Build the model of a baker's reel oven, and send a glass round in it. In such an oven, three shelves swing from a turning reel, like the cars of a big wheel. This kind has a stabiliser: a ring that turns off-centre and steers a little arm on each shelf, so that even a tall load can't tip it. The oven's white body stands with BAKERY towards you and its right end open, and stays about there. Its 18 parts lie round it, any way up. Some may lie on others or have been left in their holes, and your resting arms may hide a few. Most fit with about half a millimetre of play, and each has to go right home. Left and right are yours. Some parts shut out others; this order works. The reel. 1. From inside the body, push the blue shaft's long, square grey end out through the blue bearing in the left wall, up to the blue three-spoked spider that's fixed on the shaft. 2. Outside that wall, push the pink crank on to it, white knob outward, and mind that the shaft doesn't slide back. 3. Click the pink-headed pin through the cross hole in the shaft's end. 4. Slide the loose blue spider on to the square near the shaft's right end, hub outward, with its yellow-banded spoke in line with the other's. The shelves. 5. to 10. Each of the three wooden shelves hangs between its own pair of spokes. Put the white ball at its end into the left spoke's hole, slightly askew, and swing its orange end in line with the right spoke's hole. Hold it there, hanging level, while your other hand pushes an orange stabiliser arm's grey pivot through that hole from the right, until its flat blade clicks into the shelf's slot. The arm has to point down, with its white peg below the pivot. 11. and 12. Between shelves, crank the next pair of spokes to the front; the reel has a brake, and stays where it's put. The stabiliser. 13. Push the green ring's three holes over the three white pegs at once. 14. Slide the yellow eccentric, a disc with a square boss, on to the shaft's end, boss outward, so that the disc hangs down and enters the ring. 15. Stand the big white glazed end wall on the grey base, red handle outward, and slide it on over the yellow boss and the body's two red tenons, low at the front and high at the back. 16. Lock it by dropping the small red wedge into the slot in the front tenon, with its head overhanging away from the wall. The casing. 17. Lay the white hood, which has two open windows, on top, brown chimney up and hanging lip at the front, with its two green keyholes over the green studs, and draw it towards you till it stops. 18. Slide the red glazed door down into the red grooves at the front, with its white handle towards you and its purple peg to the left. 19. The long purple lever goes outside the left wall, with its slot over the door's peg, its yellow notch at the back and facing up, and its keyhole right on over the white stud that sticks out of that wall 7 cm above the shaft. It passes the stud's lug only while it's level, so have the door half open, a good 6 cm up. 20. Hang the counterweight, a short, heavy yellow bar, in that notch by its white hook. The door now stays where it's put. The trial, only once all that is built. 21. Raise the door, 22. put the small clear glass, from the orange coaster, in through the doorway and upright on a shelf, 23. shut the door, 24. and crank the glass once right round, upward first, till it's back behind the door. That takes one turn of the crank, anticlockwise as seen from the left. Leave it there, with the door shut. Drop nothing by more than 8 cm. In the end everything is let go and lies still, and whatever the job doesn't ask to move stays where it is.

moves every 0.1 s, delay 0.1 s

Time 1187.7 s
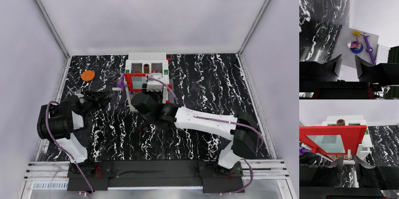C558 R500677374501526597600502499035 L442714390551521583498403526043

R499507506
R499506504
R499502501
hold
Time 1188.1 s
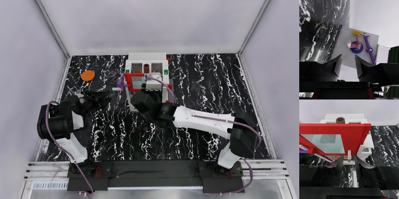C558 R499679375501527596600500499035 L442714390551521583498403526043

hold
hold
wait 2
R500499500500501501465
R500499500500501501465
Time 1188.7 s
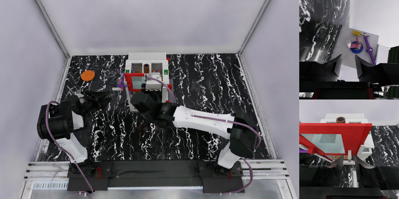C558 R499679375501527596600500499029 L442714390551521583498403526043

R500499500500500501478
R498498500500500502491
R498499500500500501491
R498498500500500501491
R498498500
R498499500
R498498500
R498498500
R498498500
R498498500
